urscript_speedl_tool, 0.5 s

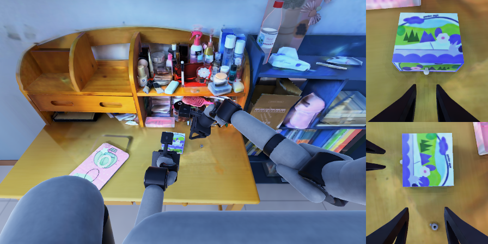R 40 574 498, -48 87 8, 15 -1 99, 41. L -54 632 431, 10 64 76, 99 0 -13, 24. Base. Camera 675, 0 71 70, 100 0 0

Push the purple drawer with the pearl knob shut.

speedl(in_tool([0.000, 0.000, 0.000, 0.00, 0.00, 0.00]), a=5) # right
rq_move(137) # right
speedl(in_tool([0.010, -0.002, -0.038, 0.00, 0.01, 0.01]), a=5) # left
rq_move(188) # left
set_base([0.000, 0.000, 0.000])
